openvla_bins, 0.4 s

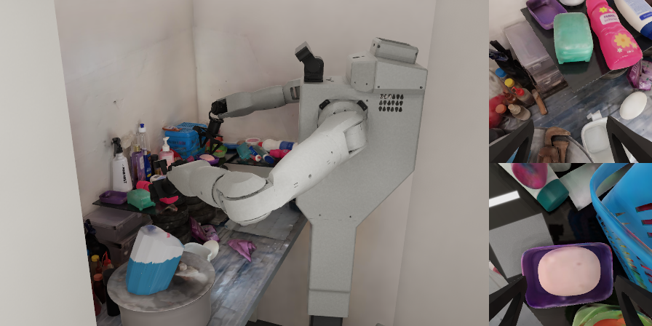R -186 -70 2318, -32 92 22, -57 -37 74, 87. L -298 117 1677, -45 41 79, 80 -21 56, 71. Base. Camera 1077, 0 -94 -34

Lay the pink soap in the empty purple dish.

133 131 132 126 131 142 252 128 128 128 128 128 128 204 128 128 128
